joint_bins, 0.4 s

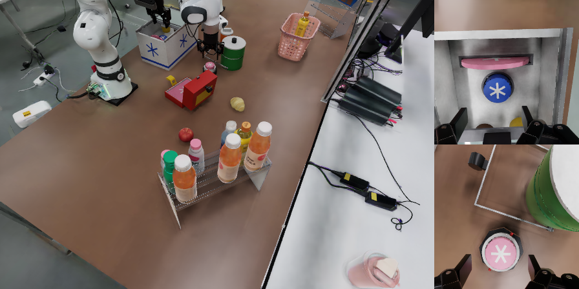R joints 30 12 18 -138 11 153 -73, 327 -124 101, -6 14 -99, 93 36 0, 74. L joints -65 34 -32 -88 17 110 -8, 25 -140 203, -1 11 -99, -100 -1 1, 72. Camera 867 -1152 877, -24 54 -81, 88 47 5

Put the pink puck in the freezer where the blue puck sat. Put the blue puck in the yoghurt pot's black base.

130 146 126 127 124 146 128 216 127 137 129 125 133 139 125 208
